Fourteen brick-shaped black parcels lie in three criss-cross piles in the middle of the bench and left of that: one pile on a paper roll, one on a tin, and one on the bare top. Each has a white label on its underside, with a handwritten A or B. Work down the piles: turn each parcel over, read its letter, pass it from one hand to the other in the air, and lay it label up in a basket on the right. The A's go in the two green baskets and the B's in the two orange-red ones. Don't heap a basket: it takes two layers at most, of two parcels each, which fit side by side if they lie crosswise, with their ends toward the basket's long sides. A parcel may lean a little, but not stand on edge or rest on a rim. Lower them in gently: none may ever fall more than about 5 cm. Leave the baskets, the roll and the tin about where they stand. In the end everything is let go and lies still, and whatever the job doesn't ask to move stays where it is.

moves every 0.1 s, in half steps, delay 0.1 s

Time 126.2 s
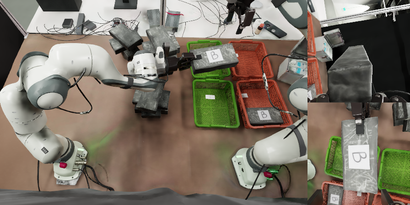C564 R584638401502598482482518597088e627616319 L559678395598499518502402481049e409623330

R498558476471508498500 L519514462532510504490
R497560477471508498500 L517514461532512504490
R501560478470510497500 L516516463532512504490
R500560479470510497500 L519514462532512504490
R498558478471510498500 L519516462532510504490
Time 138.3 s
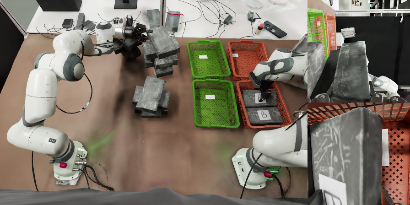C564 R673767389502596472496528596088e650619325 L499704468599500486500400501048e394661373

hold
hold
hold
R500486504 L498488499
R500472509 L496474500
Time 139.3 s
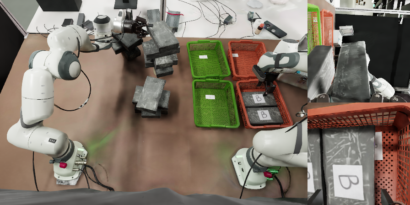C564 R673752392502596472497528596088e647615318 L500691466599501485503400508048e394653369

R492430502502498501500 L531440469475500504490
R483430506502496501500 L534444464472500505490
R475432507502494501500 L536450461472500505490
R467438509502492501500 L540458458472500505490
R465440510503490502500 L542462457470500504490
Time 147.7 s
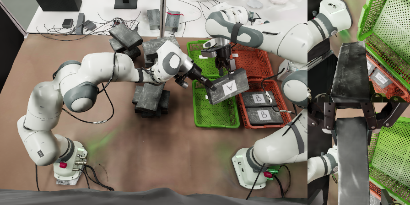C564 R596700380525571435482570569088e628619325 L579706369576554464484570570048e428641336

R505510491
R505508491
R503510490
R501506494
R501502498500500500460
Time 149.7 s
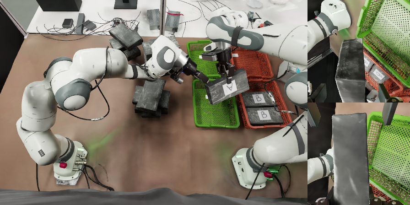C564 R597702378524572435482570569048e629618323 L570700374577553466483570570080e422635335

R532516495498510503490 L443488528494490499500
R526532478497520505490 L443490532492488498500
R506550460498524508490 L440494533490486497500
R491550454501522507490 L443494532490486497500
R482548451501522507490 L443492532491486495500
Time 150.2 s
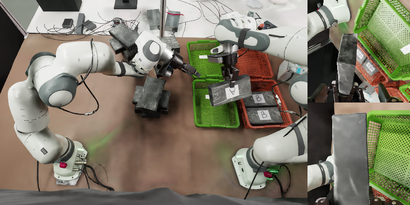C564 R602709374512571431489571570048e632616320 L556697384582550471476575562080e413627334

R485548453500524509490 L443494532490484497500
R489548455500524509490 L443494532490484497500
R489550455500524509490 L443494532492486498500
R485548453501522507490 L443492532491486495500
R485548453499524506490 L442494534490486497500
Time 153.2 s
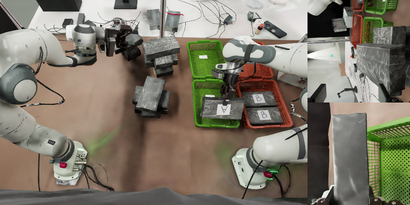C564 R597726357485570430502571570048e634612309 L476686442591534524466594495080e384612324

L485500506496498500500
L491500504497498501500
L491500504498498499500
L488498505498496499500
L488498505
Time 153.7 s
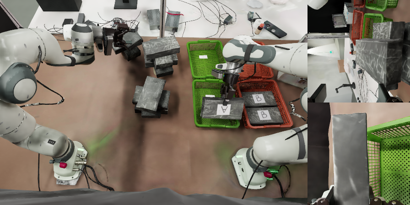C564 R597726357485570430502571570048e634612309 L473686445590534526467594491080e383612324

L493500501
hold
L500502496
L500502496
L502500497
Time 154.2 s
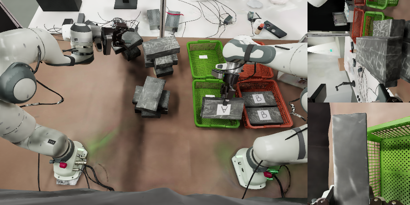C564 R597726357485570430502571570048e634612309 L471686445590534527468594491080e383612324

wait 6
R500514500 L504512500500500496500
R500526500 L507524499502500492500
R501548498 L515546502503500486500
R501560498 L519556504505500482500
R501566498 L521560503506502481500
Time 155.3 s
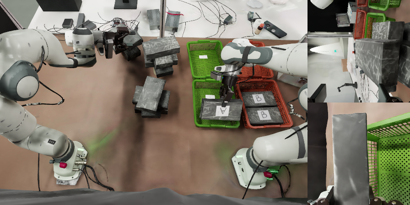C564 R597732357485570430503571570048e633613312 L473692444592528527473596492080e384614328

R500564500 L520558505506502481500
R500560500 L520554505506502481500
R500560500 L520556505507500479500
R500562500 L522556506506500481500
R500560500 L523556508506500481500
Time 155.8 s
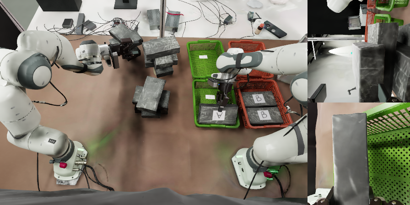C564 R597748357485570430503571570048e633617322 L479707444596510526490599496080e387621341

R500548500 L536542513506500485500
R500536500 L549532516504500489500
R497518501500498500517 L555514517
R495508502500498500517 L551504519
R497516498502498501535 L546500521
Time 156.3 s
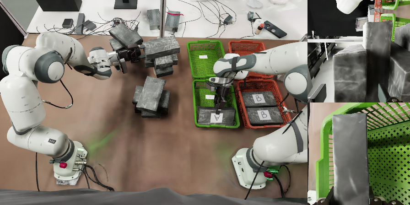C564 R597758357485569430502571570051e633621329 L489716446597500525500600499080e391630352

R498522495502500501528 L543502517
R501518494500500500519 L532504513
R501520498500500500516 L513504510501498498460
R501522503502500501507 L499500506501498498460
R501524503502500501506 L498502503503498499460
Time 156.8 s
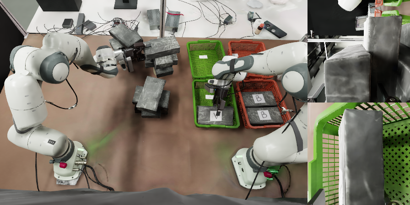C564 R596762356486570430502571570086e633622331 L497716448597500525500600499072e394633354

R502514501 L501502503502498501460
R500510500 L501502503500498500460
R500510500 L499504502500500500460
R501516498 L499504502500500500460
R501518498 L500502500500500500460
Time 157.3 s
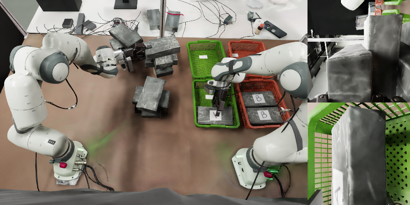C564 R597766356486570430502571570088e633624334 L497716449597500525500600500050e394633354

R500514500 L500502500
R500508500
hold
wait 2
R499498513
R501496526
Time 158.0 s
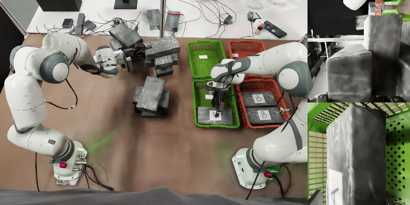C564 R597768356486570430502571570088e633625335 L497716449597500525500600500050e394633354

R500476537
R501456535
R501436523
R502428508
R500430500
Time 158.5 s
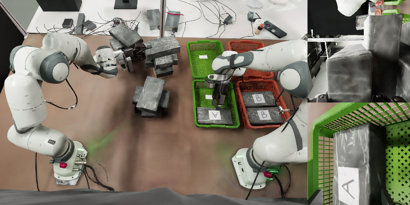C564 R597758364486570430502571571088e633623333 L497716449597500525500600500050e394633354

R497430501
R497430505
R501430507
R499432511503500499500
R499432513505500498500
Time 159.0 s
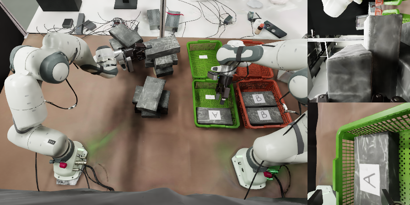C564 R597740366486570430502570571088e634617323 L497716449597500525500600500050e394633354

R498432520508500498500 L497488501
R502434522510500499500 L496474500
R501438526513500498500 L500448496504500500490
R501440526513500498500 L506424490509502500490
R502438529513500498500 L521426482515502502490
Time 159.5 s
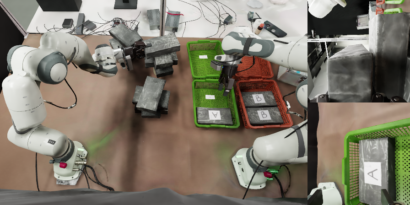C564 R597723372487577438502563577088e634614314 L497710449597500526500600502050e393631352

R502440529512500495500 L533436477520504502490
R503440531514498496500 L544446474525504500490
R500438530513498498500 L546448480527504501490
R500438528513500498500 L549450482529502502490
R502440529514500496500 L553452479529504502490
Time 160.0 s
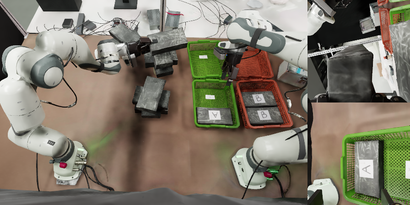C564 R597707380489584447503553585088e634612307 L507697443598498522497597524049e395626346

R504440530514498496500 L556458478530504500490
R502438529511498497500 L556460478531504501490
R500440530511500497500 L557466479531502501490
R501440531514500496500 L560468479531504501490
R501438531514500496500 L562472480531504501490
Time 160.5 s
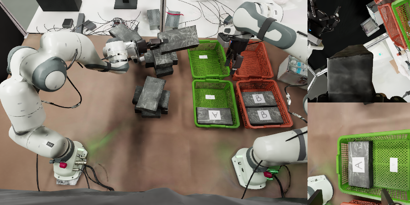C564 R597691389492590458504542591088e633611304 L521689437598495517495586550049e399627345

R500438528514500496500 L561476481533504502490
R501440531513498498500 L564480481535504503490
R501442531513498498500 L566480477535506503490
R501438531513498498500 L565482479536506502490
R501438531514500496500 L562484480536506502490
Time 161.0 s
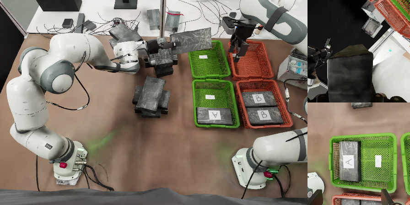C564 R598675397494595470503530595088e633611304 L538685431599495511495566575049e405630346

R499440531512500495500 L561488481536504502490
R499440531511498497500 L561488481535504503490
R500440532513498498500 L558488482535506503490
R502440533513500498500 L556490481537506504490
R500438530514500496500 L554492485537506503490
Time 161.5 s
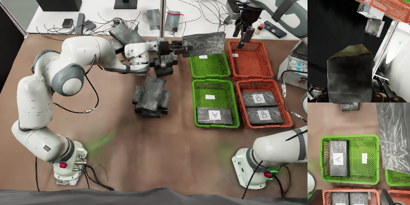C564 R598659406497598483503517598088e633611307 L553685425600496505497537593049e413636347

R499438531512500495500 L555494483536504502490
R499442531511498497500 L550494484533506502490
R500450528510498499500 L541494488530504503490
R500464521508500498500 L529490493522504501490
R501470514506500497500 L521490496516502500490
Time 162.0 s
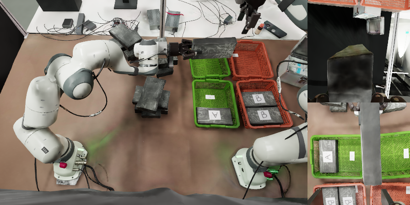C564 R599644413499600494503506600088e632613312 L566686421600499500501507600049e420642348

R498474512505500498500 L515490494515504502490
R499476513 L511490497513502501490
R499482511503500499500 L510488499512502500490
R498486508 L508492498510502499490
R499486506504500500500 L508490498507502499490
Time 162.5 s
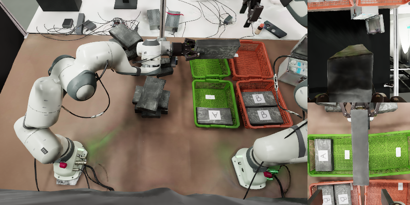C564 R599638416500600498503502600088e632614315 L569686420600501498502495600049e422645347

R500488504 L505488498
R501494503 L509488496516500500490
L512490495528502500490
L514490496523502497490
L507490499509500496490
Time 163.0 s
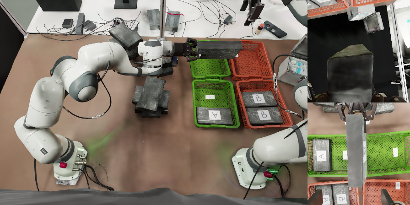C564 R598636417500600499503501600088e632614316 L571687419600502497503480598049e423646347

L500490500
L498486499
L499486497
L499486497
L499486497
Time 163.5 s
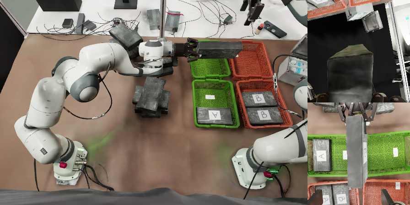C564 R598636417500600499503501600088e632614316 L572687419600501498502478597049e424647347

L498490499
hold
hold
hold
hold
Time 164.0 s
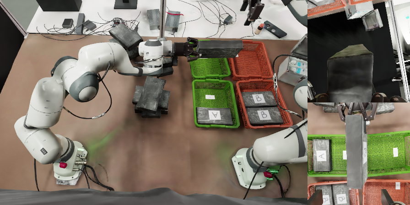C564 R598636417500600499503501600088e632614316 L571685419600500497502478597049e424646347

hold
L500500500534500501490
L500500500569500500490
L502502501591500498490
L502502501600500497490
L502502501605500497490
L502502501605500497490
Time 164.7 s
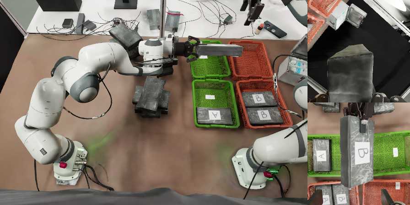C564 R598636417500600499503501600088e632614316 L571685419600501497502418557049e424646346

L503502499587500496490
L501500498568500497490
L499502502537500500490
L499500502509500500490
hold
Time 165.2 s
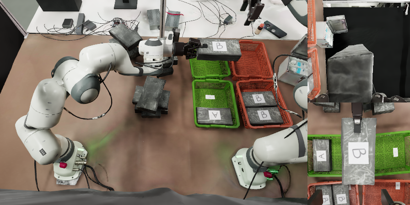C564 R598636417500600499503501600088e632614316 L571685419600500497500400500049e425646346

hold
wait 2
R499512493494500499500 L504504484507500499490
R500526484488500500500 L507508472514500499490
R500546472479500500500 L513514448523500499490
R497556464474502501500 L515514437531498499490
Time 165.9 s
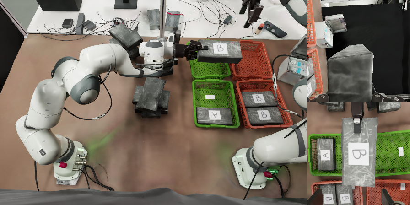C564 R599640415500600493502507600088e632615317 L573686415600500497500400492049e425645344

R497558460469502501500 L515516433531498499490
R498558462471502502500 L514516434531498497490
R499556461471502502500 L513516436533498498490
R497558460471502502500 L515516437533498498490
R497558460471500502500 L515516433532498500490
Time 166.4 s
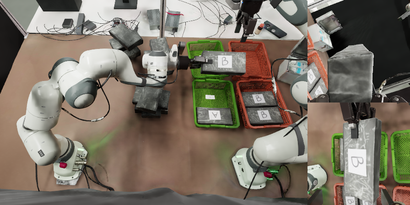C564 R598655405500594467503533594088e632616320 L577690398600500497499407463049e426640339

R498558462471502502500 L516516435531498499490
R497556460471502502500 L514518434532498500490
R497556460471502502500 L514516434533498498490
R499558461472502500500 L514516434533498498490
R498558462472502500500 L516516435533498498490
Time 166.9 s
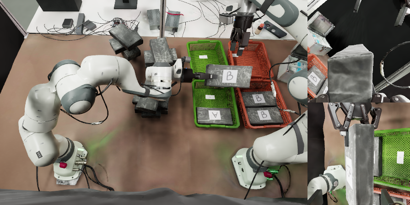C564 R598671395498582443503557582088e633618324 L581694380600500497498423437049e427637333

R497556460477502501500 L509510464519500499490
R496552459481502501500 L500502491
R498530471490502501500 L494498510
R499524474
R500522472 L502502492
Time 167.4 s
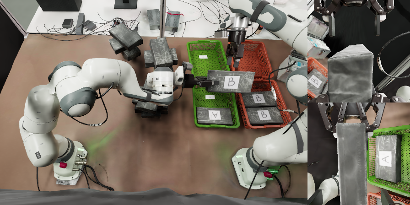C564 R598683386498572430503570572088e633619326 L583696374600499498498430428049e428637330

R498530467
R497520480
R498512487
R499512486
R498514483
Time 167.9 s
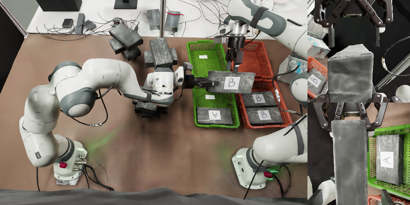C564 R598688381498572431503569572088e633616321 L583696374600499497497431428049e428637330

R500514484
R498510487
R498512487
R498512487
R500508488
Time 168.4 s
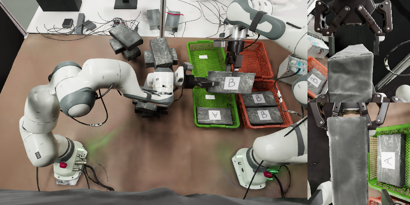C564 R598691378498572431503569572088e633615319 L583696374600499497497430428049e428637330

R499502493499500502460
R497500496499500502460
R499500497498500499460
R499500497498502499460
R498500499500502500460
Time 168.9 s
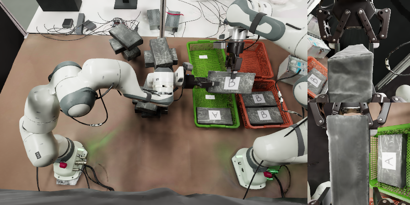C564 R598692377498572430503570572061e633615318 L583696374600499497497430428049e428637330

R498500499500500500460
R500500500500500500460
R500500500500500500460
R500500500500500500460 L500500500500500500530
L500500500500500500530
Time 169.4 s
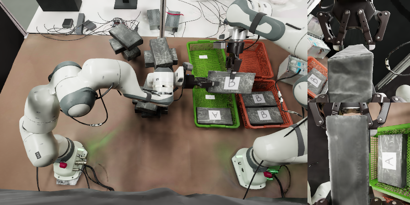C564 R598692377498572430503570572049e633615318 L583696374600499497497431428049e428636330

L486500501500500500530
L471502502499500502523
L446502502497500501514
L432500499498500499506
R513500498 L426504502496502503500
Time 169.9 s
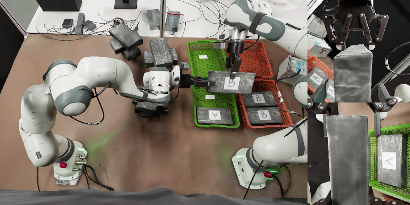C564 R598692377498572430503570572049e633615318 L576696374600500497498430429080e424633330

R527500497 L427504507495504504500
R552506493 L431504509493508508500
R563512490 L430506511491508509500
R566522484 L430508514487508511500
R562526484500496500490 L432506515487508511500
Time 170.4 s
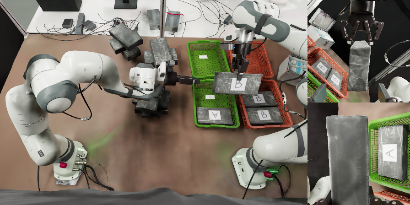C564 R608693376497571430503570571049e635614315 L558697377600505493499425434080e414625329

R559528480 L432508515489510512500
R558528482 L430508514490510510500
R560530483 L430508514488508509500
R561530481500496500490 L430506514488508509500
R559530480 L431506512487508511500
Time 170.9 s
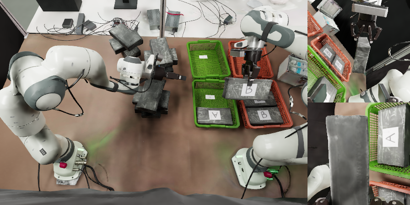C564 R623700372498571430502570571049e637612311 L541699382598514485503418442080e406620328

R558528482 L432506515487510511500
R560528483501498498490 L432506515489510512500
R561528481 L432506515487508511500
R559530480500496500490 L430506514487508511500
R559528480 L431508512488508509500
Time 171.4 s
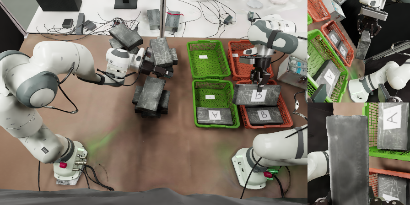C564 R638708367500571429501571571049e639612308 L524700386595521476507413452080e399617328

R560528483501496498490 L432508515488510509500
R558528482 L432506515488508509500
R558528482 L431504512489508512500
R561528481500498500490 L430504514489508512500
R563528482 L431504512487510511500
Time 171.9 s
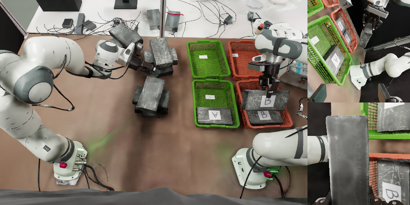C564 R653715363502571429499571571049e641611307 L507702391590527467513409461080e394616329

R558530482498496499490 L434506516487510511500
R560530483 L436508517487508511500
R560530483 L436508517488508509500
R562528484500496500490 L432506515488508509500
R560528483 L433506517487510511500
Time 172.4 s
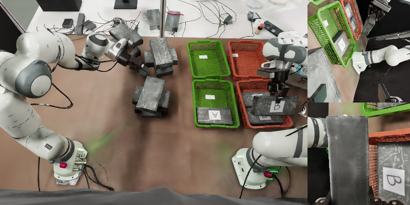C564 R669723358503570429498571570049e643612308 L490704395585531458519407470080e391617333

R533518491 L441504515490508510500
R511506497 L452506512491508509500
R499496502 L461506508492506507500
L478502506495504502500
L481500505496502503500
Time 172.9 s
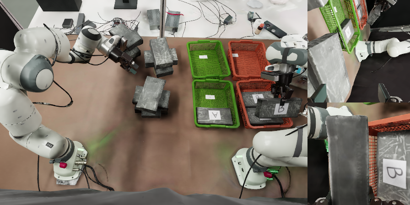C564 R674726357504570429497571570049e645612309 L477705398580534450525406477080e389619337

L480502503
L477500503496502503500
L480500503496502503500
L485502503496504503500
L486502504
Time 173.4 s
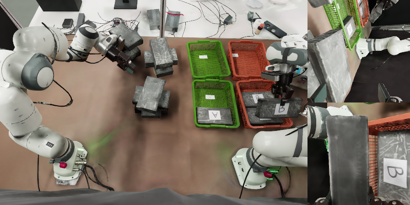C564 R675725357504570429497571570049e645612309 L472706399578534448527406479080e388619338

L484502505496502503500
L485502503
L491500500
hold
hold
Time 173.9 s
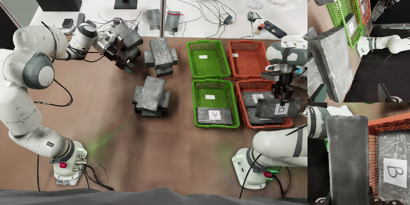C564 R675725356504570429497571570049e645612309 L470706400577535447528406480080e388621340

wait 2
R500514500 L505512503497502498500
R499528502 L513524505494502494500
R499550502 L525544512491502488500
R499560502 L531552515491500483500
R500564500 L531554518489500482500
R502560501 L531552518488500484500
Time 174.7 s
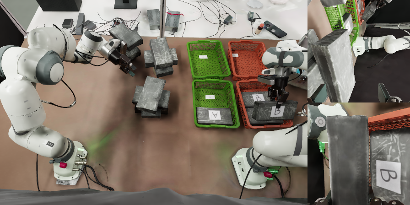C564 R674736357504570429497571570049e646614314 L474716402579525444520403486080e392628349

R502548501 L533550519488500484500
R502536501 L533552519490500485500
R501518503501502498516 L532552516491500483500
R500508504501502498516 L532550516491500483500
R501512503500500500534 L541542505490500485500
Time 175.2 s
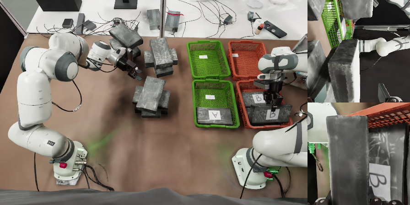C564 R674746357504570429498571570052e648616320 L482730405581508442507400495080e396644363

R500520500500500500528 L548534497492502489500
R500518500500500500519 L535514494496500495500
R501518503500500500515 L528504491
R501518503500500500507 L524496486
R501524503500500500505 L530498480
